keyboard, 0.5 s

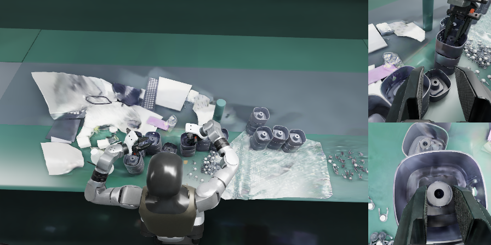R 37 1017 531, -64 77 1, 4 2 100, 24. L -149 917 472, 79 34 51, 55 -3 -84, 30. Camera 1141, 1 85 53, 100 -2 0

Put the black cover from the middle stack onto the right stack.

R> d1 f6 x12 L> x1
